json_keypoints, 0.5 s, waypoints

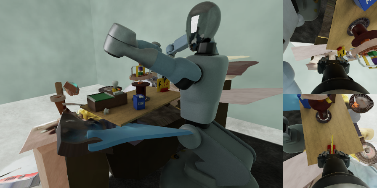R 505 -375 730, 6 26 -96, 97 -24 0, 25. L 304 -104 843, 17 -80 -58, 98 18 4, 33. Camera -327 901 1052, 63 -72 -29, -75 -66 -1
{"right": {"points": [497.2, -406.1, 845.5, 482.9, -369.8, 729.8, 526.6, -380.9, 729.7]}, "left": {"points": [284.2, -9.0, 913.3, 330.1, -99.7, 844.3, 277.9, -109.2, 842.4]}}

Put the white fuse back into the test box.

{"right": {"points": [500.0, -409.9, 900.4, 486.3, -373.5, 784.7, 529.8, -384.7, 784.8]}, "left": {"points": [311.8, 37.5, 911.1, 372.9, -39.3, 829.2, 286.0, -45.5, 817.4]}}
